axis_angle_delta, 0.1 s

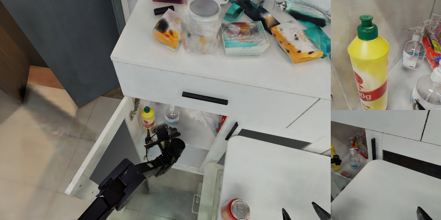R 264 -344 179, 89 33 -32, 34 -94 -2, 84. L 569 107 -109, 82 51 -24, 52 -85 -2, 78. Camera 153 -10 788, 50 9 -86, 17 -99 0

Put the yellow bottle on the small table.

right position: 0.0 0.0 0.0; rotation: -0.11 0.57 -0.82 0.1; gripper: 8.4
left position: 0.2 0.6 0.4; rotation: 0.24 -0.33 0.91 4.1; gripper: 7.7
